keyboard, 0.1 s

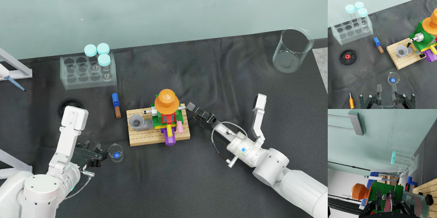R 73 964 474, -79 -17 59, -3 97 25, 18. L -172 910 344, 20 71 68, 96 1 -28, 19. Camera 1083, 0 90 44, 100 0 0

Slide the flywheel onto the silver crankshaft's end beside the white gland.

R> x1 L> x1
